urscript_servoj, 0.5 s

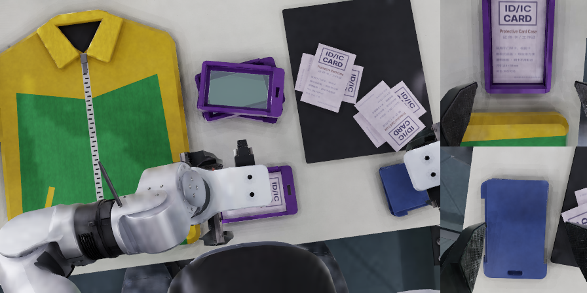R joints -13 -78 33 15 9 -26 64, 164 -258 41, -9 41 -91, 98 17 -2, 67. L joints -48 30 -62 -34 -14 86 -38, 165 1 41, -3 -34 -94, -100 0 3, 82. Camera 93 17 987, 15 -2 -99, -14 -99 0
servoj([-0.2286, -1.3671, 0.5834, 0.2705, 0.1649, -0.4519, 1.1209]) # right
rq_move(47) # right
servoj([-0.8432, 0.5312, -1.0766, -0.5948, -0.2407, 1.5070, -0.6602]) # left
rq_move(0) # left

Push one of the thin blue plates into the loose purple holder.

servoj([-0.2203, -1.3765, 0.5717, 0.2840, 0.1780, -0.4664, 1.1202]) # right
rq_move(45) # right
servoj([-0.8452, 0.5275, -1.0806, -0.5895, -0.2297, 1.5004, -0.6543]) # left
